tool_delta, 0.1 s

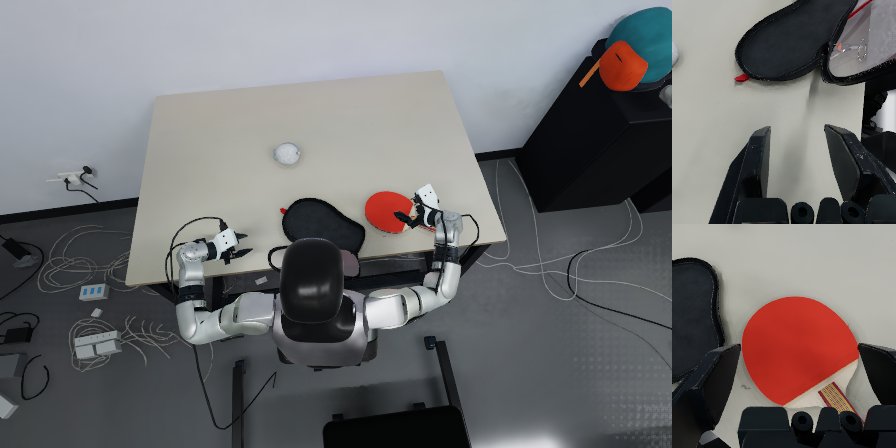R 215 944 551, -54 55 63, 81 12 58, 86. L -266 961 438, 70 55 46, 40 23 -89, 39. Camera 1052, 0 89 46, 100 0 0

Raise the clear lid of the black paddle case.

R460540479490478501500 L531530474493499545499
